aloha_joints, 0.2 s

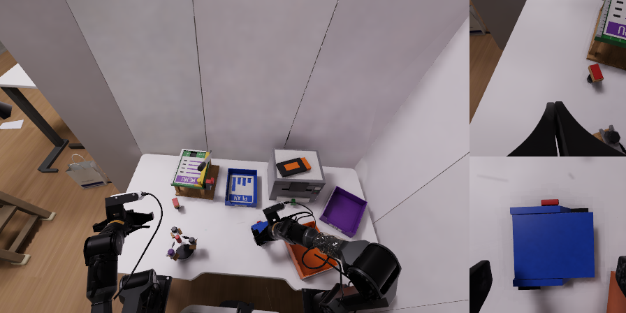R joints 43 92 -39 -20 24 31, 235 -113 74, 30 17 -94, 48 -88 0, 99. L joints 18 34 -40 0 55 0, 180 361 281, 67 22 -71, 31 -95 -1, 0. Camera -99 12 972, 62 4 -79, 8 -100 2
[0.309, 0.589, -0.696, 0.003, 0.960, 0.001, 0.00, 0.755, 1.604, -0.677, -0.342, 0.426, 0.549, 0.99]

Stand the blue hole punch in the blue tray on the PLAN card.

[0.310, 0.589, -0.696, 0.003, 0.960, 0.001, 0.00, 0.739, 1.728, -0.672, -0.463, 0.306, 0.668, 1.00]
